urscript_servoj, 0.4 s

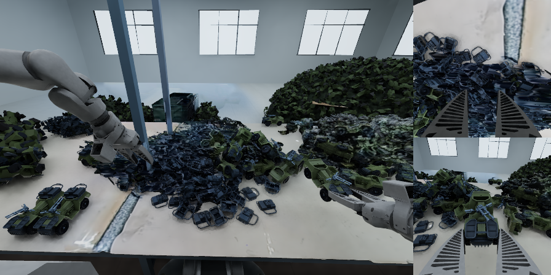R joints -128 -22 44 -134 32 -37 21, 198 -463 155, 90 4 -43, 6 -100 4, 72. L joints -53 67 145 -104 52 -47 -17, 310 280 215, 40 -22 -89, 22 97 -15, 62. Base. Camera -241 26 605, 89 0 -46, 0 -100 0
servoj([-2.2422, -0.3771, 0.7674, -2.3369, 0.5669, -0.6463, 0.3581]) # right
rq_move(101) # right
servoj([-0.9165, 1.1723, 2.5303, -1.8148, 0.9048, -0.8126, -0.2977]) # left
rq_move(123) # left
set_base([0.000, 0.000, 0.0000])

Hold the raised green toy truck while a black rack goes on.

servoj([-2.3153, -0.2941, 0.6770, -2.4191, 0.4761, -0.5183, 0.3405]) # right
rq_move(189) # right
servoj([-0.9182, 1.1897, 2.5190, -1.9253, 0.8087, -0.6873, -0.4032]) # left
rq_move(120) # left
set_base([0.000, 0.000, -0.0006])
